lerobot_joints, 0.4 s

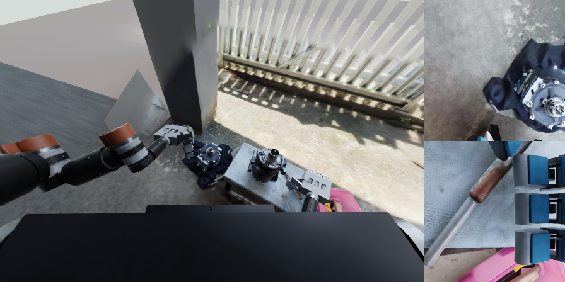R joints 85 -92 49 73 -86 -78 -81, 388 -450 251, -13 1 -99, -31 95 5, 1, tips -100 -75 128, -80 -81 110, -56 -98 107, -31 -113 102. L joints -139 -84 -23 96 8 -73 114, 520 115 400, -32 -3 -95, 90 31 -31, 109, tips -103 46 144, -138 176 141, -108 191 140, -76 201 139. Torso joints 56. Base. Camera 129 -2 993, 61 -1 -79, -1 -100 0
{"right_j1.pos": 85.1, "right_j2.pos": -91.7, "right_j3.pos": 48.9, "right_j4.pos": 73.3, "right_j5.pos": -86.0, "right_j6.pos": -78.4, "right_j7.pos": -80.9, "right_grip.pos": 1, "right_thumb_x.pos": -99.8, "right_thumb_y.pos": -75.2, "right_thumb_z.pos": 128.2, "right_index_x.pos": -79.8, "right_index_y.pos": -81.3, "right_index_z.pos": 110.4, "right_middle_x.pos": -55.8, "right_middle_y.pos": -98.0, "right_middle_z.pos": 107.5, "right_ring_x.pos": -30.7, "right_ring_y.pos": -112.8, "right_ring_z.pos": 102.4, "left_j1.pos": -139.1, "left_j2.pos": -84.4, "left_j3.pos": -23.0, "left_j4.pos": 95.7, "left_j5.pos": 8.2, "left_j6.pos": -72.5, "left_j7.pos": 114.5, "left_grip.pos": 75, "left_thumb_x.pos": -102.6, "left_thumb_y.pos": 46.0, "left_thumb_z.pos": 144.5, "left_index_x.pos": -137.6, "left_index_y.pos": 175.6, "left_index_z.pos": 140.9, "left_middle_x.pos": -108.4, "left_middle_y.pos": 191.4, "left_middle_z.pos": 139.8, "left_ring_x.pos": -75.8, "left_ring_y.pos": 201.3, "left_ring_z.pos": 138.7, "t1.pos": 56.5, "forward.pos": 0.0, "left.pos": 0.0, "turn_left.pos": 0.0}

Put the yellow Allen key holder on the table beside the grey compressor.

{"right_j1.pos": 84.9, "right_j2.pos": -91.8, "right_j3.pos": 48.9, "right_j4.pos": 74.7, "right_j5.pos": -86.0, "right_j6.pos": -78.5, "right_j7.pos": -82.5, "right_grip.pos": 3, "right_thumb_x.pos": -99.8, "right_thumb_y.pos": -75.4, "right_thumb_z.pos": 128.1, "right_index_x.pos": -79.8, "right_index_y.pos": -81.2, "right_index_z.pos": 110.4, "right_middle_x.pos": -55.6, "right_middle_y.pos": -97.7, "right_middle_z.pos": 107.1, "right_ring_x.pos": -30.7, "right_ring_y.pos": -112.8, "right_ring_z.pos": 102.4, "left_j1.pos": -139.1, "left_j2.pos": -84.4, "left_j3.pos": -23.0, "left_j4.pos": 95.7, "left_j5.pos": 8.2, "left_j6.pos": -72.5, "left_j7.pos": 114.5, "left_grip.pos": 78, "left_thumb_x.pos": -102.4, "left_thumb_y.pos": 46.4, "left_thumb_z.pos": 144.3, "left_index_x.pos": -137.5, "left_index_y.pos": 175.3, "left_index_z.pos": 141.0, "left_middle_x.pos": -108.1, "left_middle_y.pos": 190.9, "left_middle_z.pos": 139.9, "left_ring_x.pos": -75.6, "left_ring_y.pos": 200.9, "left_ring_z.pos": 138.8, "t1.pos": 56.5, "forward.pos": 0.0, "left.pos": 0.0, "turn_left.pos": 0.0}
